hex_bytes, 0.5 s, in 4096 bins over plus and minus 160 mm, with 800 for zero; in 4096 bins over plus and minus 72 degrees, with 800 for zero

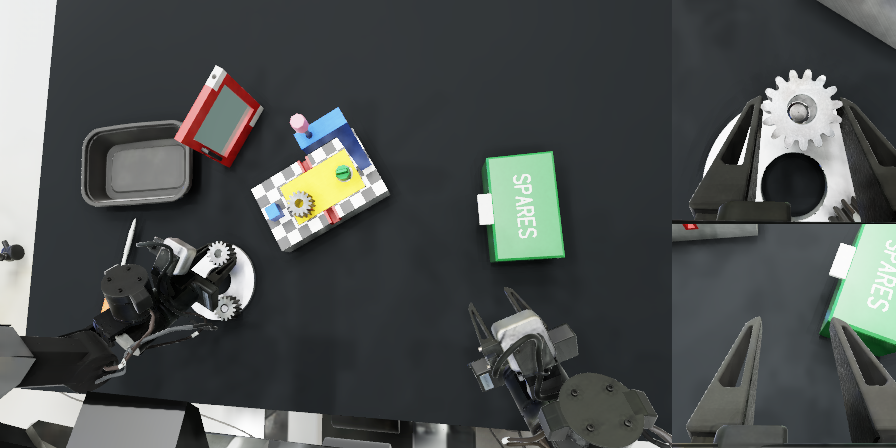R 63 554 -34, -34 58 74, 91 0 41, 39. L -354 681 32, 35 71 62, 87 0 -49, 42. Camera 730, -22 97 11, 98 22 0

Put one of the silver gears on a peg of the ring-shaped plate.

80080080080080080091E75B8038C37FB8047EFFFF
